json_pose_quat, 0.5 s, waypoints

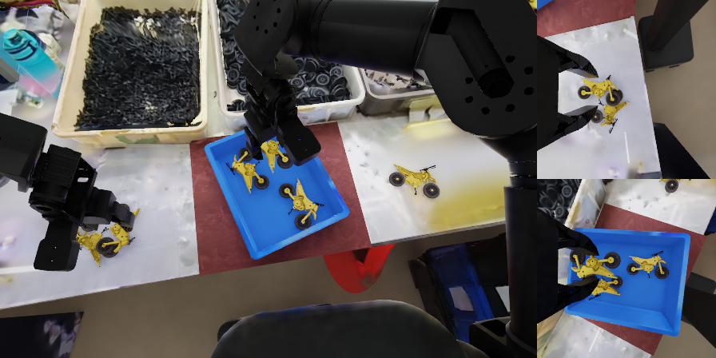R 463 -30 90, 1 -2 -100, -38 92 -2, 51. L 352 341 45, -6 11 -99, 19 98 9, 62. Camera 152 23 701, 36 -6 -93, -16 -99 0
{"right": {"position": [0.463, -0.030, 0.090], "rotation": [0.004, -0.194, 0.981, -0.009], "gripper": 0.051}, "left": {"position": [0.352, 0.341, 0.045], "rotation": [0.034, -0.094, -0.994, -0.051], "gripper": 0.062}}

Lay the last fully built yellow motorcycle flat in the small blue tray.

{"right": {"position": [0.466, -0.034, 0.027], "rotation": [0.007, -0.191, 0.982, -0.014], "gripper": 0.036}, "left": {"position": [0.351, 0.337, 0.012], "rotation": [0.046, -0.122, -0.990, -0.049], "gripper": 0.063}}
